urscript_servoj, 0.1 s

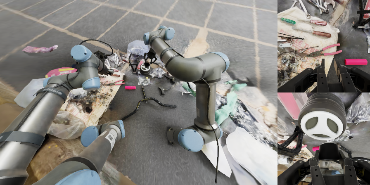R joints -71 -140 -49 -112 125 34, 640 -61 134, -59 40 -70, -47 -88 -10, 46. L joints -76 -73 -126 -51 86 12, 453 263 220, 34 1 -94, 1 -100 0, 24. Camera 67 -8 747, 40 3 -92, 3 -100 -2
servoj([-1.2379, -2.4482, -0.8582, -1.9550, 2.1815, 0.5948]) # right
rq_move(122) # right
servoj([-1.3244, -1.2787, -2.2030, -0.8861, 1.4954, 0.2124]) # left
rq_move(184) # left

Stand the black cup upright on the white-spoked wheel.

servoj([-1.2567, -2.6246, -0.6239, -2.1509, 2.2704, 0.6422]) # right
rq_move(240) # right
rq_move(186) # left
